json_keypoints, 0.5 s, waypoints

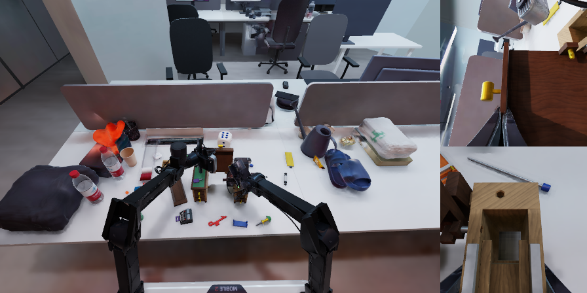R 458 -85 110, 65 -3 -76, -3 -100 1, 62. L 522 41 235, 59 -79 -19, -29 1 -96, 6. Camera -57 29 865, 69 -2 -72, -2 -100 1
{"right": {"points": [379.3, -81.5, 200.5, 458.8, -44.1, 109.2, 456.3, -126.0, 110.2]}, "left": {"points": [452.2, 135.8, 257.7, 518.6, 41.2, 222.7, 526.2, 41.0, 247.6]}}

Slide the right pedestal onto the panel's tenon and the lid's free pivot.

{"right": {"points": [380.3, -77.3, 200.4, 459.1, -57.7, 109.7, 458.5, -99.2, 109.7]}, "left": {"points": [452.5, 135.9, 257.5, 519.8, 41.3, 225.5, 525.6, 41.1, 244.6]}}
